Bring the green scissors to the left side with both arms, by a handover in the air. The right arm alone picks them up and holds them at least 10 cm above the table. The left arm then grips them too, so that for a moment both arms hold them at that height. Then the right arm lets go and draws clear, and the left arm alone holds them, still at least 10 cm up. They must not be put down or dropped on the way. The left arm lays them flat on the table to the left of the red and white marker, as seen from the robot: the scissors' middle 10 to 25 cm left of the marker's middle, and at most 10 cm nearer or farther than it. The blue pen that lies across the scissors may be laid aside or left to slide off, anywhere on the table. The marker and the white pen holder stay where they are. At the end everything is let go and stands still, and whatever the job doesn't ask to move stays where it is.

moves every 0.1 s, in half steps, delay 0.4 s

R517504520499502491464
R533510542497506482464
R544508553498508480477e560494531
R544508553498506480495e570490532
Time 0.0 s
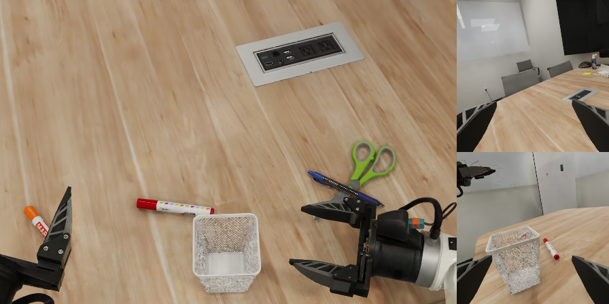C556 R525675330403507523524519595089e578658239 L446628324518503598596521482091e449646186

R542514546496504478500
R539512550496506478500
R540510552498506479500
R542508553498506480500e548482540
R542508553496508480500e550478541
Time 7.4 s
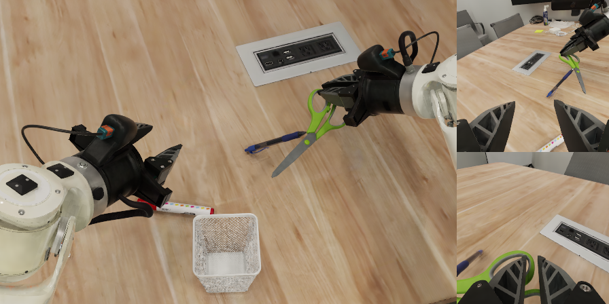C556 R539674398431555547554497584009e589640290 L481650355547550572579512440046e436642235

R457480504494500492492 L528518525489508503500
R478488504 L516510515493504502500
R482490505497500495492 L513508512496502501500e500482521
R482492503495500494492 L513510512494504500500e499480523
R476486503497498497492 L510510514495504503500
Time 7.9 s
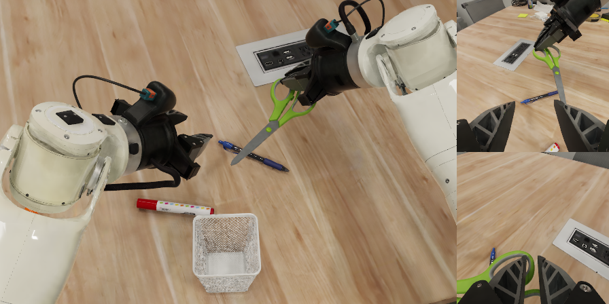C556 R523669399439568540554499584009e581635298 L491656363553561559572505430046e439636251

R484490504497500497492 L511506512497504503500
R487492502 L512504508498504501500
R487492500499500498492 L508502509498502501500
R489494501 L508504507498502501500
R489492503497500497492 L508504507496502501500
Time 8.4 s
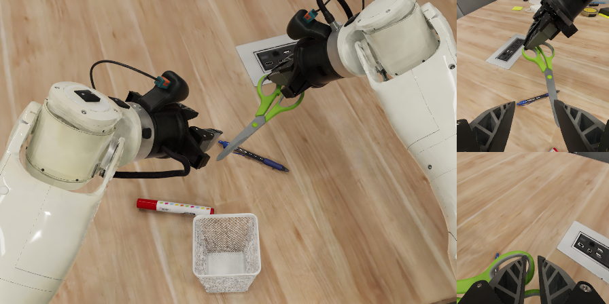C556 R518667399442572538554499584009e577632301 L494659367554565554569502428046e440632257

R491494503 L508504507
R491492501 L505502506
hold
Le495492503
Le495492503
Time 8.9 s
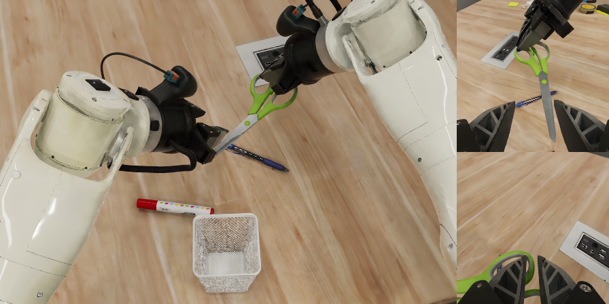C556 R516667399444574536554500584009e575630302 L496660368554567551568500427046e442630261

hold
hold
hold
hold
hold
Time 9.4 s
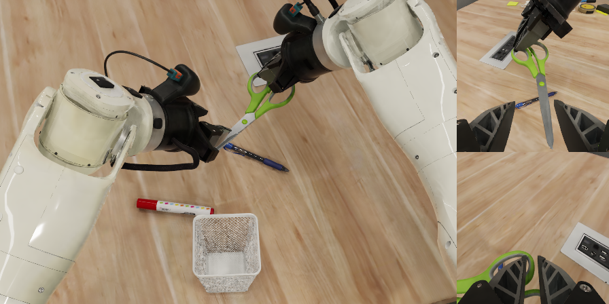C556 R515666399444574536554500584009e574630303 L497660369554567550568500427046e442629261

hold
L514508502500496500488
L525518506502488501488
L539524502502488501494
L537522501500490500500
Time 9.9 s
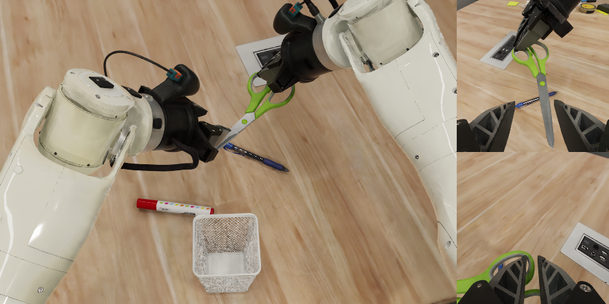C556 R515666399444574536554500584009e574630303 L497660369554567550568500427046e441629261

L529516501501492498500
L522512503
L515512505
L510512509
L510510509
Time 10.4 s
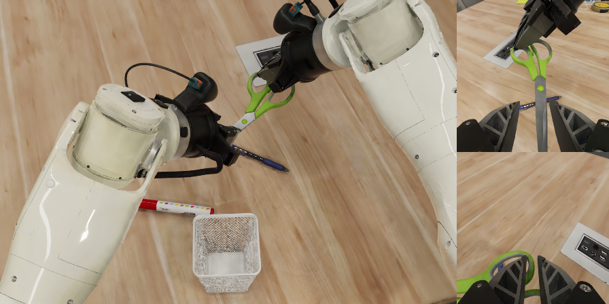C556 R515666399444574536554500584009e574630303 L502664371548567557575502433035e447634261

L510508507
L512508508
L508506507e498492508
L505502504500500500465e494492505
L500502500499500502465
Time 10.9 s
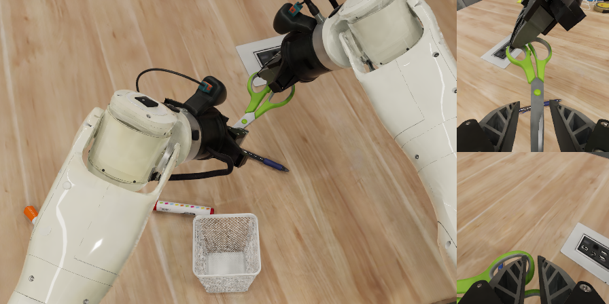C556 R515666399444574536554500584009e574630303 L505667372548566557575502434035e450635261

L501502498500500500480
L500500500500500500485
L498502499500500500485
L498502499500500500485
hold
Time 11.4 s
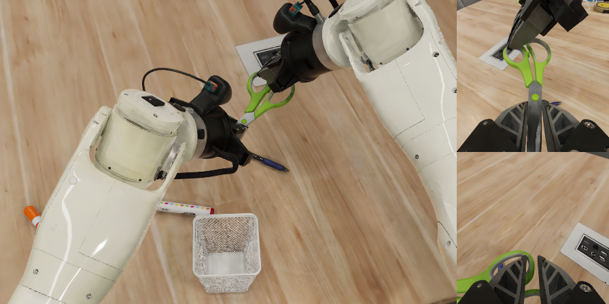C556 R515666399444574536554500584009e574630303 L506668373549566557575502434016e450634263

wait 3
R500500500500500500514
R500500500500500500510
R500500500500500500507
hold
L504498499
hold
R511470497
R521440494
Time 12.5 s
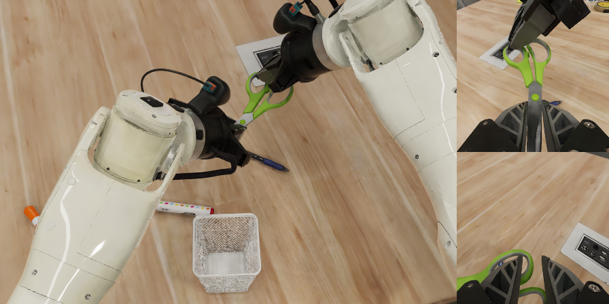C556 R515666399444574536554500584018e574630303 L505668373548566557575502434016e450634262

R535424515
R543428530
R551428539
R551428539
R530458524
R510488509
R498506499
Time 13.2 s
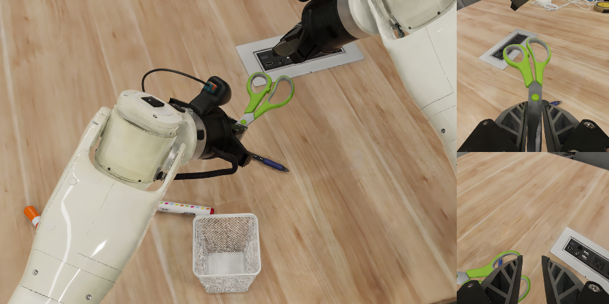C556 R522651402443574536554501584018e579623307 L506668373548566557575502434016e450634262

R498504499
hold
hold
L478500483
L456500466
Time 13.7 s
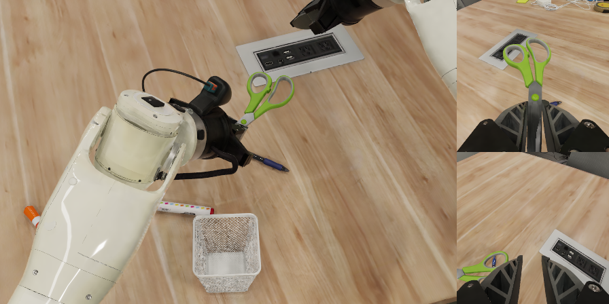C556 R527643406444574536554500584018e581617310 L506668373548566557575502434016e450634262

L440504458
L443502455
L445500456498502499490
L443500455
L442500457
L443502455499500498490
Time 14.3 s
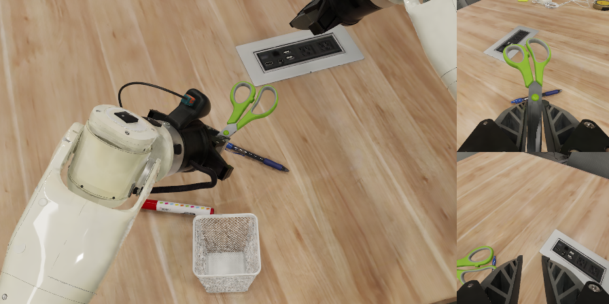C556 R527643406444574536554500584018e580617310 L498668367548566557575502434016e443635256

L445504456
L443508455e455482450
L445512454e456480451
L443518455499502502490
L446524456
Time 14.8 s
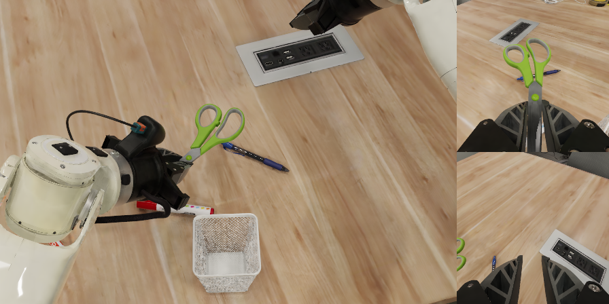C556 R527644406444574536554500584018e580617310 L484669355550567556575500434016e432635244

L446526458
L448530459
L450532459
L452538460
L451542462498500499490
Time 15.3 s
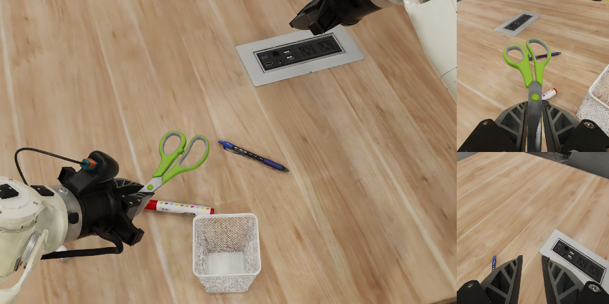C556 R527644406444574536554500584018e580617310 L470673344550566555574500433016e423631231

L451544462
L448544463
L451546462
L451546462
L470528476
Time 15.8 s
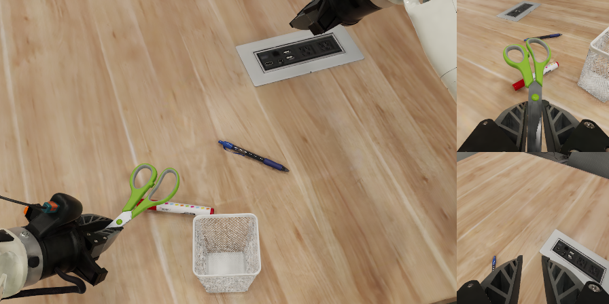C556 R527644406444574536554500584018e580617310 L458681334551566555574500432016e419629221

L472526481
L474526482
L470534476
L483520486
L490520493
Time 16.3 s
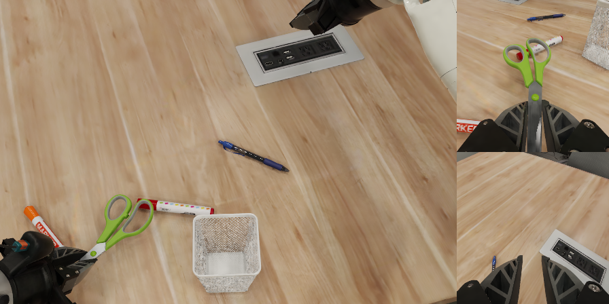C556 R527644406444574536554500584018e580617310 L449691327551566555574499433016e418627215

L493522496
L497524495
L499520496
L497516495
L497516497
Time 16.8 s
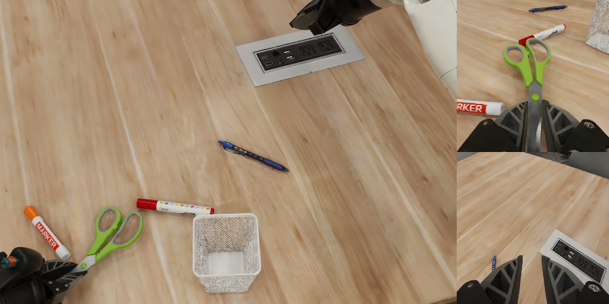C556 R527644406444574536554500584018e580617310 L444697324550566555574500433016e418627214

L497516497
L499516496
L499508498
L499508498
L497508495
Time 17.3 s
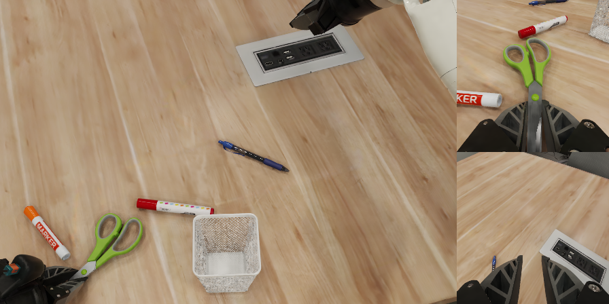C556 R527644406444574536554500584018e580617310 L444701323550567555574499433016e419629214

L497508495
L497508495
L497508495
L497508495
L497508495
L497508495498502499514
L497508495498502499514
L497508495498500501511
L502508494
L502506492
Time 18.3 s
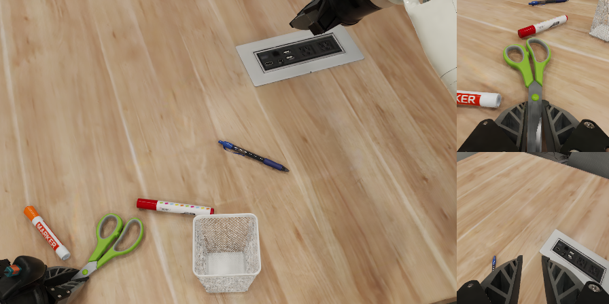C556 R527644406444574536554500584018e580617310 L444702324551566556574500433017e419629215

L500508492
L500506494
L493486488498500499513
L489466482498500499513
L480438483500500500507
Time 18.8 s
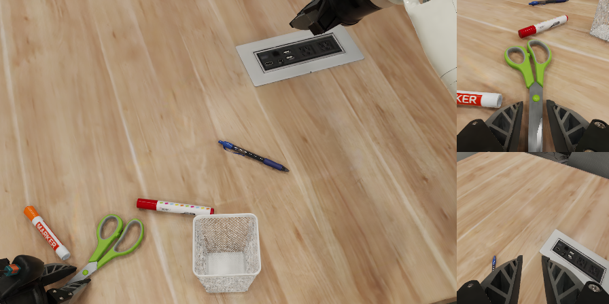C556 R527644406444574536554500584018e580617310 L443701324551566555574500433028e419629215

L479418487
L477414485
L478414483
L486446491
L496478501
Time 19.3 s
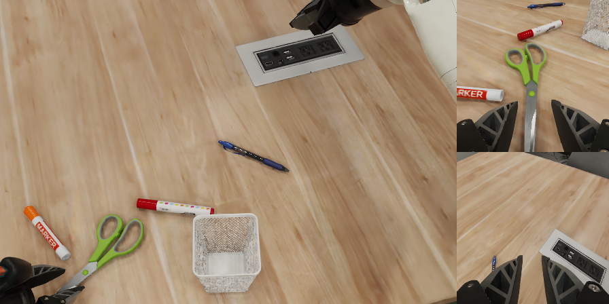C556 R527644406444574536554500584018e580617310 L441694320551567554574498433040e416624211

L504494501
L501494502
L499492504
L499492504
L499494504
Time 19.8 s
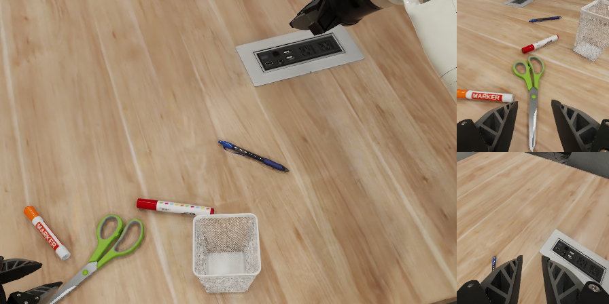C556 R527644406444574536554500584018e580617310 L438682317551567554574498433040e412616206

L499494502
L499496502
hold
hold
hold
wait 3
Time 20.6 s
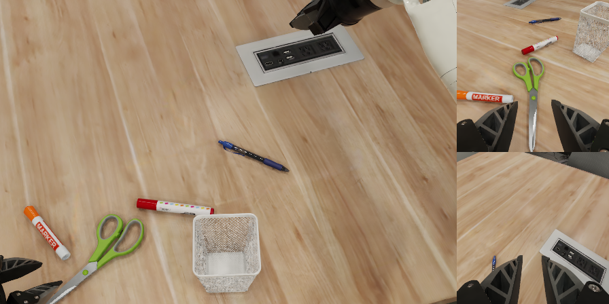C556 R527644406444574536554500584018e580617310 L438682317551567554574498433040e412616206

hold
hold
hold
hold
hold
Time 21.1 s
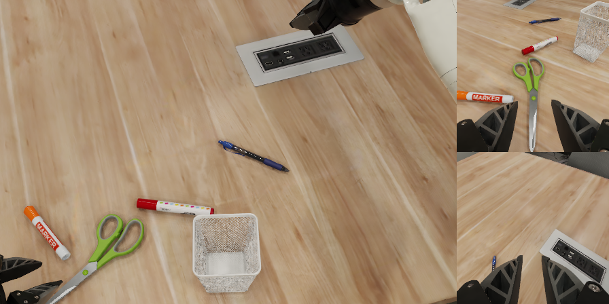C556 R527644406444574536554500584018e580617310 L438682317551566554574498433040e412616206

hold
hold
hold
hold
hold
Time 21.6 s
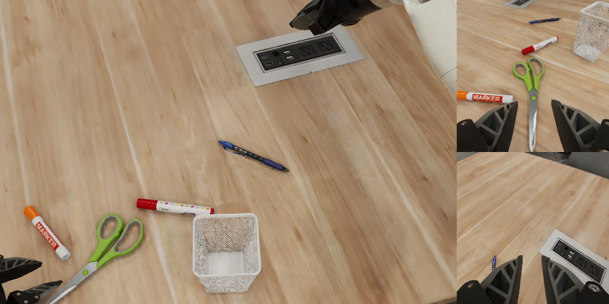C556 R527644406444574536554500584018e580617310 L438682317551566554574498433040e412616206

done
